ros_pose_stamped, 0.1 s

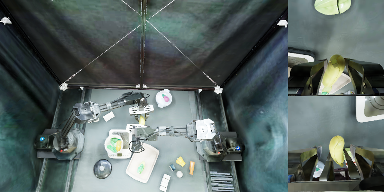R 84 -2 135, 33 -6 -94, 19 98 0, 53. L 145 -7 98, -27 -5 -96, 18 -98 0, 34. Camera -218 4 1217, 43 -2 -90, 1 -100 3
right_pose: {position: {x: 0.0836, y: -0.0018, z: 0.1347}, orientation: {x: 0.092, y: 0.981, z: -0.016, w: 0.171}}
right_gripper: {position: 0.0531}
left_pose: {position: {x: 0.1448, y: -0.0071, z: 0.0980}, orientation: {x: 0.986, y: 0.092, z: -0.137, w: 0.012}}
left_gripper: {position: 0.0340}

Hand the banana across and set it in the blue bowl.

right_pose: {position: {x: 0.0870, y: -0.0024, z: 0.1272}, orientation: {x: 0.094, y: 0.981, z: -0.015, w: 0.171}}
right_gripper: {position: 0.0522}
left_pose: {position: {x: 0.1446, y: -0.0067, z: 0.0971}, orientation: {x: 0.986, y: 0.092, z: -0.139, w: 0.010}}
left_gripper: {position: 0.0000}
